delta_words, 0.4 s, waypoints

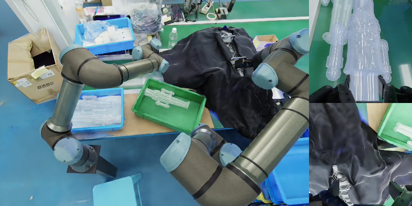R 443 605 527, -1 89 45, -100 -3 3, 88. L -122 987 794, -47 88 -2, -7 -1 100, 49. Camera 1011, 2 88 48, 100 -2 0

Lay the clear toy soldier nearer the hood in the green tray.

L right 1 up 11 away 1 tipaway 0 close 40
